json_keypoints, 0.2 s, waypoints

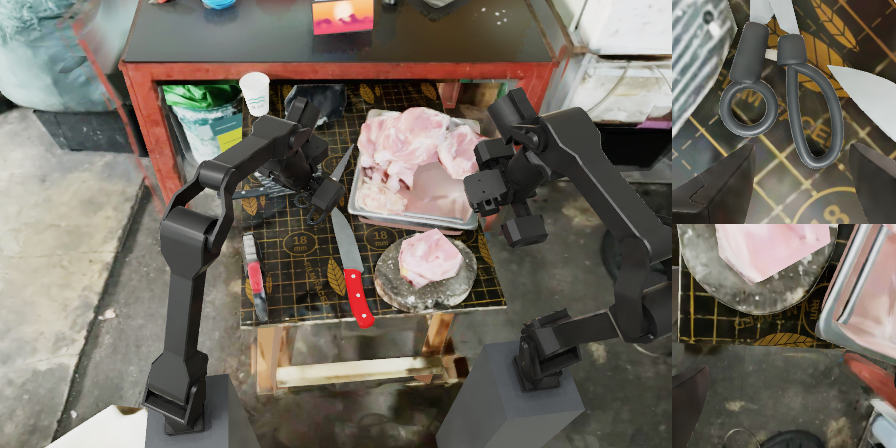R 225 -254 213, 24 6 -97, 96 11 24, 85. L 410 62 79, 23 -21 -95, -69 -73 -1, 42. Camera -313 87 941, 59 -7 -80, -12 -99 0
{"right": {"points": [196.3, -260.9, 329.5, 174.4, -259.8, 200.4, 275.6, -248.2, 226.0]}, "left": {"points": [382.4, 87.8, 192.7, 389.2, 39.9, 78.6, 431.7, 85.0, 79.0]}}

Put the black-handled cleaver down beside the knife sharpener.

{"right": {"points": [196.2, -260.9, 329.6, 174.4, -259.7, 200.5, 275.5, -248.1, 226.2]}, "left": {"points": [402.9, 106.3, 193.4, 402.8, 59.9, 78.4, 451.2, 99.4, 79.4]}}
